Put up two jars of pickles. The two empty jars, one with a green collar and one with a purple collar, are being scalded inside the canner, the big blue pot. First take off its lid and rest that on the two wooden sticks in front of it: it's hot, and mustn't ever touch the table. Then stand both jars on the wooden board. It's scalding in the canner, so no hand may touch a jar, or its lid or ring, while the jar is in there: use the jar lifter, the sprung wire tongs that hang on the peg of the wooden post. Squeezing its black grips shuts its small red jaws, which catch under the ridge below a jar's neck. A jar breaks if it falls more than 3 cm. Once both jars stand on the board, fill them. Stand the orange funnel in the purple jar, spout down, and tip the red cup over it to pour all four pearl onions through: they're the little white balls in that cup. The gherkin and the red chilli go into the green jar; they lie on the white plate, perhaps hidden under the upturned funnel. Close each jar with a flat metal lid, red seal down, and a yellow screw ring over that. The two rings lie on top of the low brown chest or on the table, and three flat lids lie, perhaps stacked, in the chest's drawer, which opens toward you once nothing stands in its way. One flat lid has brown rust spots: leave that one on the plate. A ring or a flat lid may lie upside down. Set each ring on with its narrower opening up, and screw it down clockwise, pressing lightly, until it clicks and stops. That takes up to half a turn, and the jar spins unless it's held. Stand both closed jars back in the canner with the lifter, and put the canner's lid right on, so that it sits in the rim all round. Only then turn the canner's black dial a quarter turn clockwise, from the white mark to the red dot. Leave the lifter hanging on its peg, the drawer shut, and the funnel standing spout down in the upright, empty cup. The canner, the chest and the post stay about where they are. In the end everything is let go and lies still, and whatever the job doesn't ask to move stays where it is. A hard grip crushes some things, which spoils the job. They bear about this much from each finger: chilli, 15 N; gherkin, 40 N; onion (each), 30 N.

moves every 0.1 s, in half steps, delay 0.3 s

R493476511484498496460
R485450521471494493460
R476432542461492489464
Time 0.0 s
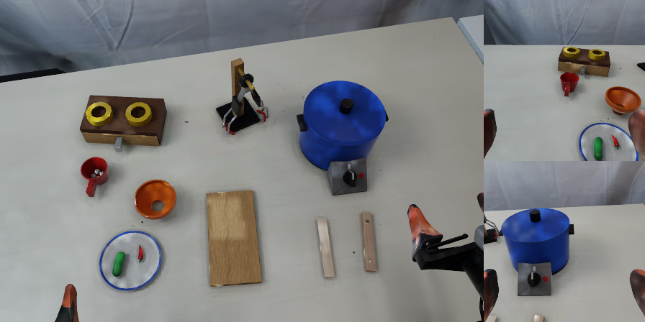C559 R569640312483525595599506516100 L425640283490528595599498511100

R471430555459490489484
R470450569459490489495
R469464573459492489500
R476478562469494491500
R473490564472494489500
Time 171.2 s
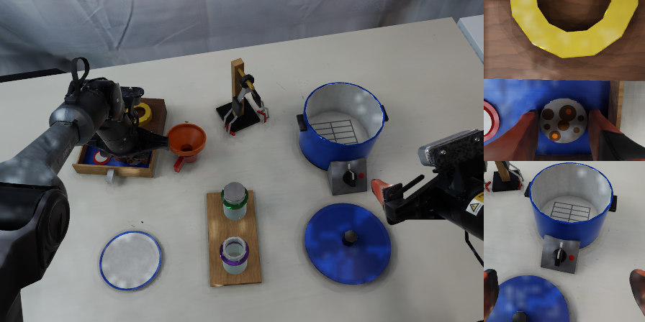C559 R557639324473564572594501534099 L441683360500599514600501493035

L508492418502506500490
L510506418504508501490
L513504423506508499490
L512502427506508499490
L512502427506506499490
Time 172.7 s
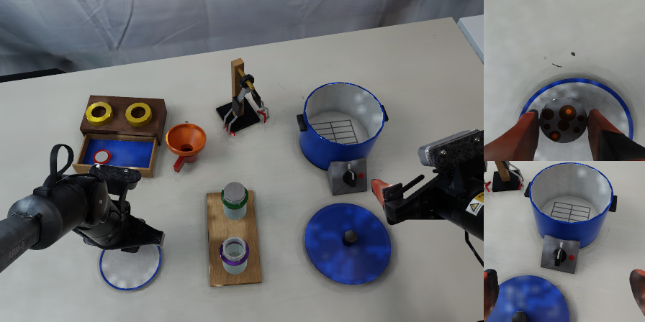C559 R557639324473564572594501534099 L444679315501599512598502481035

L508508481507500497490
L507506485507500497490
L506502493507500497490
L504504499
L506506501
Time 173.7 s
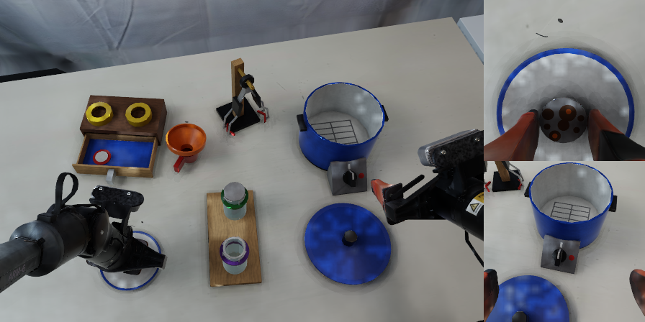C559 R557639324473564572594501534099 L445684309502599515598501479035

L502504498
L502504498
L502504498
L502502498
hold
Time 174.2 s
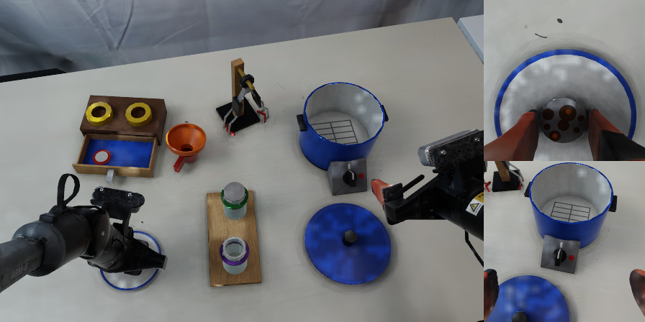C559 R557639324473564572594501534099 L445685309502599515598501479035

hold
hold
hold
L500500500500500500514
L500500500500500500509
hold
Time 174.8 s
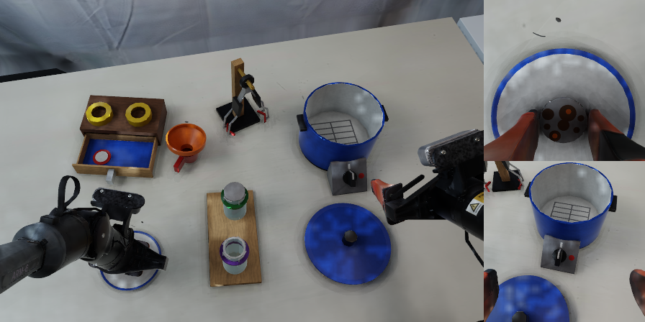C559 R557639324473564572594501534099 L445685309502599516598501480035

hold
hold
hold
hold
L496468509
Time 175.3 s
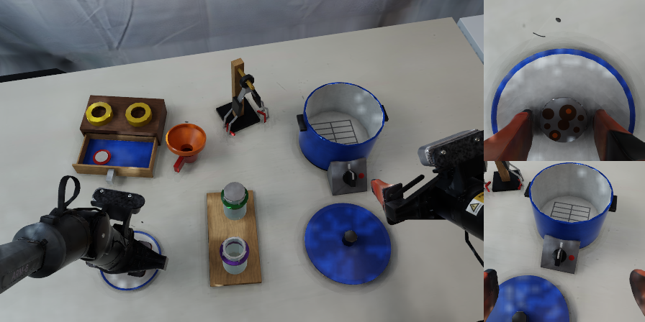C559 R557639324473564572594501534099 L445685309502599516598501480044

L491438521500498500500
L479434547500496500500
L469444567500494502500
L460460575
L470478553
L470484551498498502500
L466484558496496501500
L460480575498494502500
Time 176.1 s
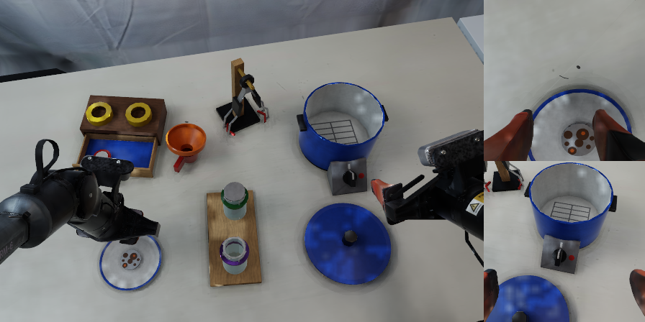C559 R557639324473564572594501534099 L442675320503599517599500483044

L470484553
L468490552498496502500
L464496560
L458496575498494502500
L468494552
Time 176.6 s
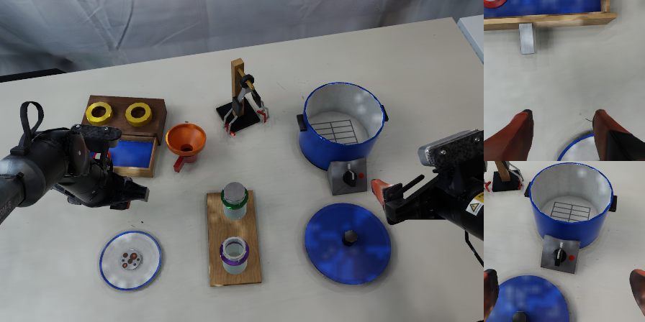C559 R557639324473564572594501534099 L437673332502598517599500487044

L468498552
L467502556497496503500
L463504563497496503500
L466502552497496503500
L471506539
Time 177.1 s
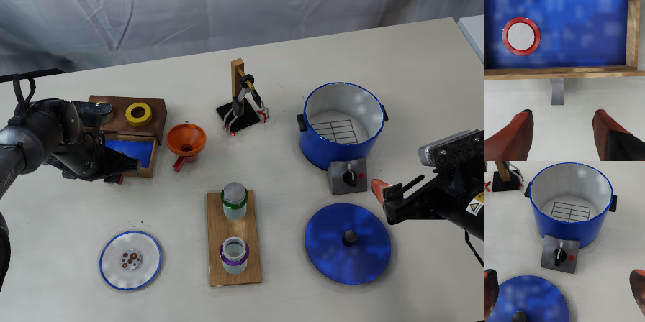C559 R557639324473564572594501534099 L432674345502598517599500490044

L475510529498496502500
L478512526
L481510520
L484506517
L484502515
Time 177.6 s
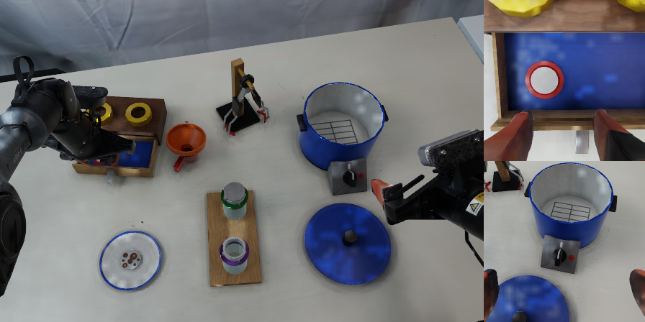C559 R557639324473564572594501534099 L427677355501599516600500492044

L484500515
L482500514
L483502513498498502500
L486500507
L487496503
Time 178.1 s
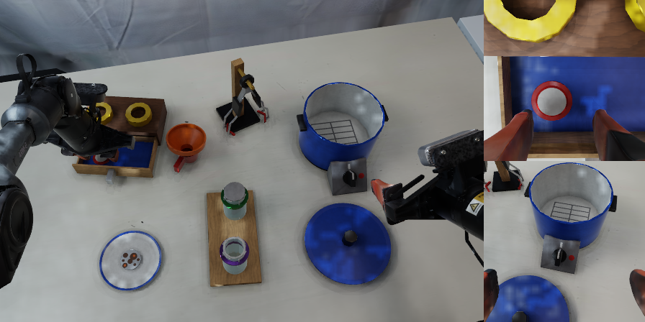C559 R557639324473564572594501534099 L426679359501599517600500493044

L490494500
L490492500
L490492500
L490492500
L490494500
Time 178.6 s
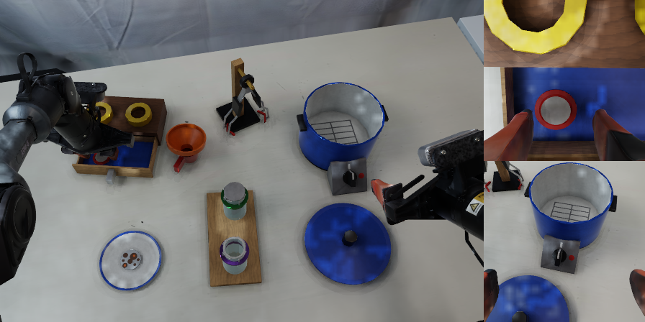C559 R557639324473564572594501534099 L426680360501599516600500493044

L494496499
hold
hold
hold
hold
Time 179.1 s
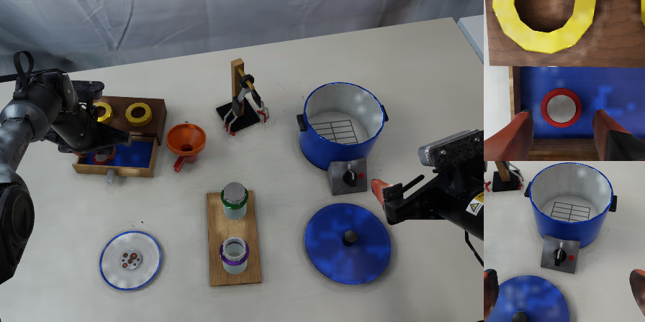C559 R557639324473564572594501534099 L424680360501599516600500493044

L500508500
L500514500
L498520500
L498524498
L498526500
L500526502
L499526504
L499520504
L500514502
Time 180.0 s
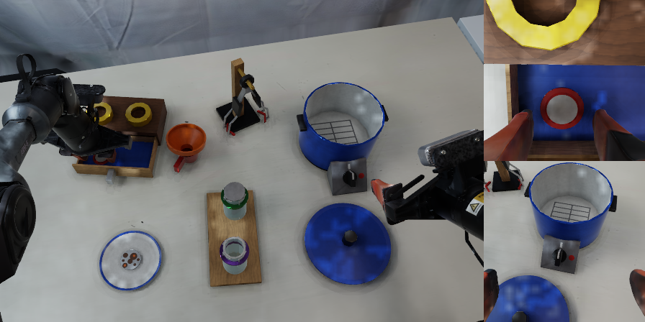C559 R557639324473564572594501534099 L424682359501599514600500493043

L500508502
L500506502
L500506502
L500508502
L500506500
L500504500
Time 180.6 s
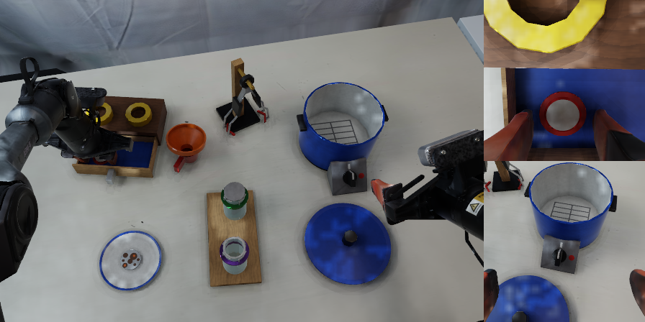C559 R557639324473564572594501534099 L424684360501599514600500493043

hold
hold
hold
L500502500502500500482
L500502500502500500482
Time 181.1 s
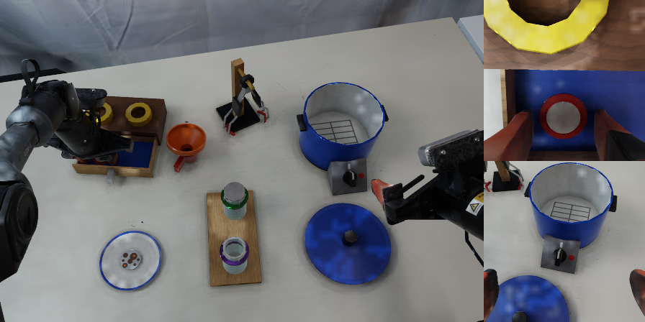C559 R557639324473564572594501534099 L424685360500599515600501493043

L500502498500500500490
L500500498500500500491
L500502498500500500491
hold
hold
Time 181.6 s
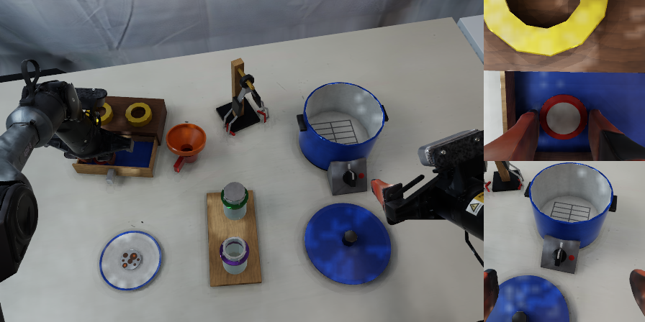C559 R557639324473564572594501534099 L424685360500599516600501493035

hold
hold
R478472487503500515460 L500480498
R457444472505498532460 L500458498
R443424461506496544469 L509420490499496496490
R442418456505494548488 L518382484500490492490
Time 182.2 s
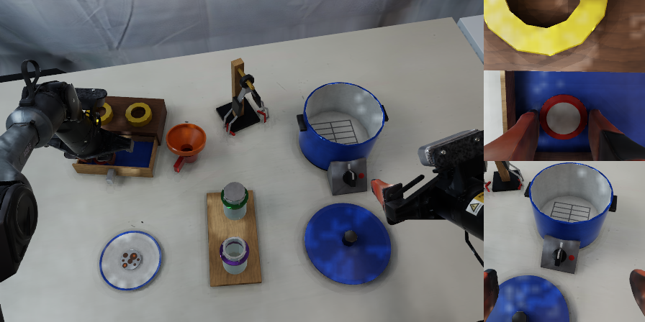C559 R557639324473564572594502534092 L424685360500599516600501493035

R451428454504496548500 L536380475502480482490
R461440454502498548500 L555398467502472474490
R473458463500498537500 L555432467502474474490
R482464463500498535500 L558446460498474473490
R486468460503496533500 L565446455498472471490
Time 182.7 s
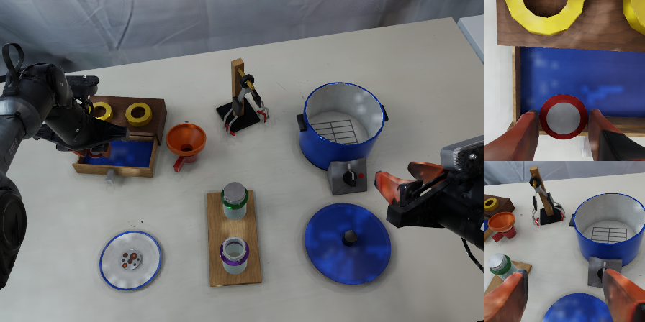C559 R547626316454549574589527537054 L426671356504599515600497498035

R490474465502498529500 L560450462499476475490
R488478462499496533500 L564444463500476473490
R489476459498494536500 L566442462500474471490
R488478462499494533500 L561446467500476473490
R488476462496492534500 L563444465500476471490
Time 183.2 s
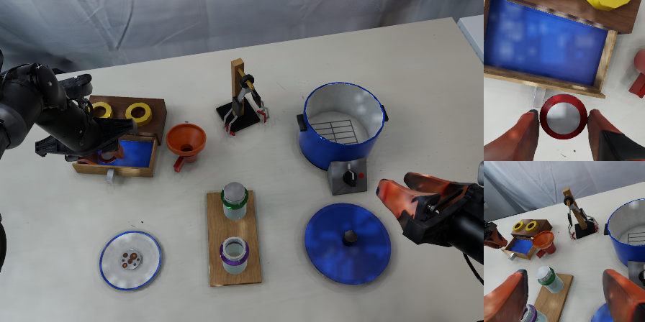C559 R543619309443535574579547539054 L436663348517597515597481517035

R488476460494490534500 L566442464499474469490
R490478465495490530500 L559446466500476473490
R490478463493486531500 L563444467500476471490
R488478460491484533500 L566440464498476471490
R491478465491486531500 L560444469500478473490
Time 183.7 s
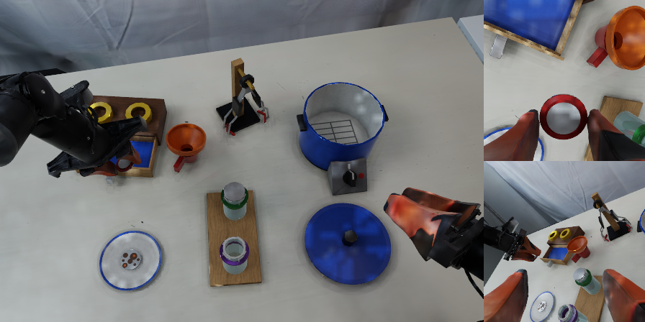C559 R541614301433522571564564542054 L447656339531594516588466533035

R493478468492486527500 L563442465498478471490
R493476466490484526500 L566440462497476469490
R493478468490484524500 L561444465498478471490
R493478468488484524500 L564442463497480469490
R493476466488482524500 L566440462497480469490
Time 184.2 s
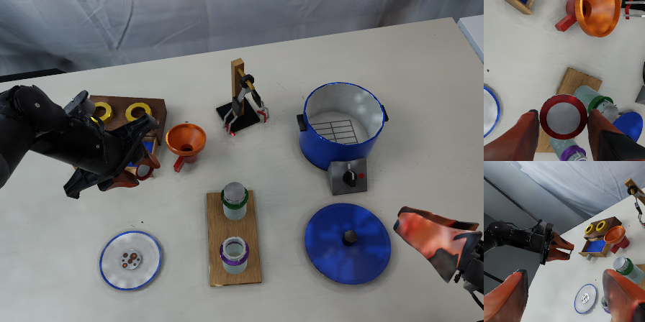C559 R539610293422511562545579542054 L457648330543588519575453547035

R493476468486482524500 L564442463494482470490
R491474465485480523500 L566438462493482468490
R491474465483478523500 L567438458493482466490
R493472466483480523500 L565440459493484468490
R495468466483478523500 L565438457491486467490
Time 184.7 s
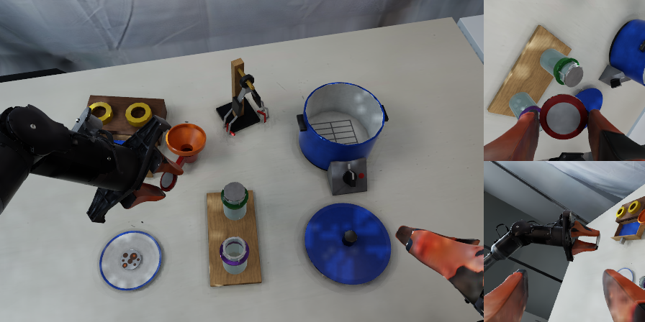C559 R537606286414503551527588539054 L469640322556580522558444559035

R496466464483478521500 L567436458489486467490
R496466464483478521500 L563438457491488467490
R486468472484480517500 L565438455489490467490
R474468478484480515500 L566436453488492464490
R469470483485482511500 L563438457487492466490
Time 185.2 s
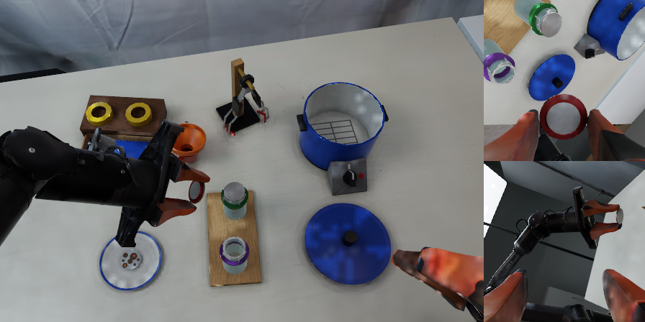C559 R536602279407498538510595529054 L481632312568570523540439569035

R477478491492488508500 L564438455483494465490
R487484495497494505500 L566436451481494465490
R494490499 L560438454483496467490
R496494501 L562436453480498469490
R497496503 L562436451478500468490
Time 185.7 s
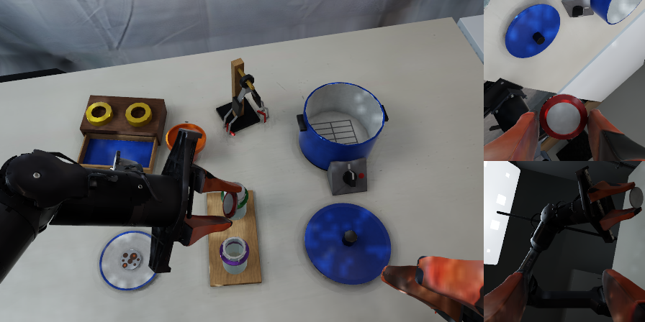C559 R532598275404494527499598520054 L493623303579557520523440577035

R497496503 L557440456480502471490
R497496503 L558438454476502468490
R500496502 L561436450475504468490
L553440455478504472490
L554438453475504474490
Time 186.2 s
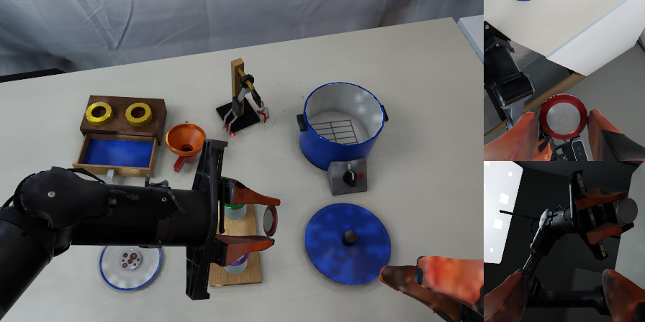C559 R531598275404493526498598519054 L505615294588545514512450585035

L551438456477506474490
L549436458477506474490
L535444471486504480490
L530450476487504483490
L528454478487504485490
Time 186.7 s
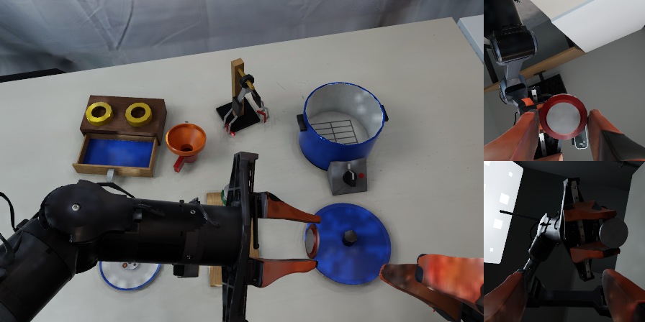C559 R531597275404493527498598520054 L515608285594533505508464593035

L528456478487506485490
L525460481489504485490
L522464483491504488490
L522466484492504488490
L520468486492504490490
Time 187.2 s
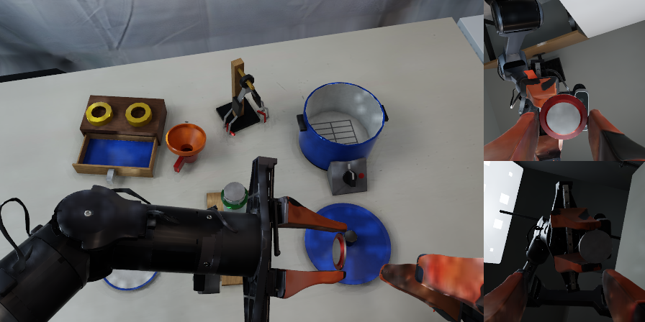C559 R531597275404493527498598520054 L520603281597526501506472596035

L519468488492504490490
L519468490492504490490
L514470491494504490490
L512474494496504491490
L509476496497502493490
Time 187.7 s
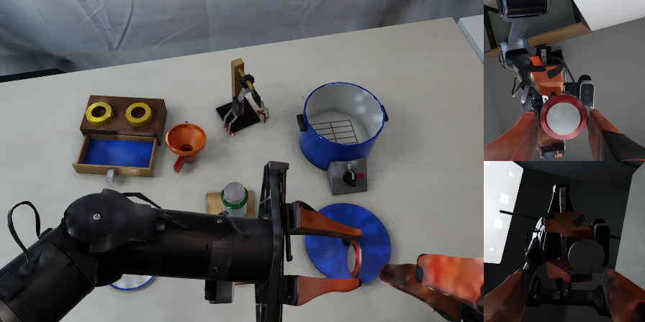C559 R531597275404493527498598520054 L523601279597523499507477597035

L508476494499504494490
L508476494499504494490
L508476494499504494490
L506482493499504494490
L504488493
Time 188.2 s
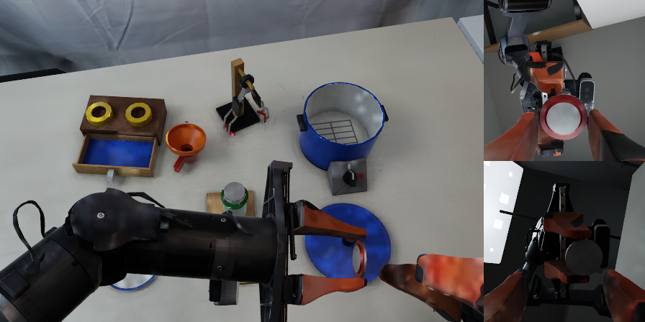C559 R531597275404493527498598520054 L524600279598521498506479597035

L501494494
L501498496
hold
hold
hold
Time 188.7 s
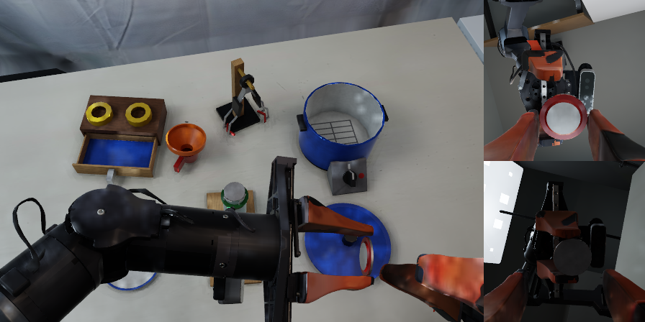C559 R531597275404493527498598520054 L525597278598519497507479598035

hold
R487504505501504496500
R477506509499508494500
R472506508499508494500
R478502497
R479500491
R482500490500494500500
